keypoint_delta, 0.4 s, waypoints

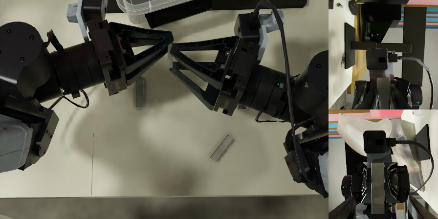R 32 527 234, -93 1 36, 0 100 -2, 52. L 7 526 260, 94 2 34, 1 -100 3, 13. Camera 713, 2 95 30, 100 -2 0

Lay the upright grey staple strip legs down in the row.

R497497500499499499499499499 L500500500500506499500494500
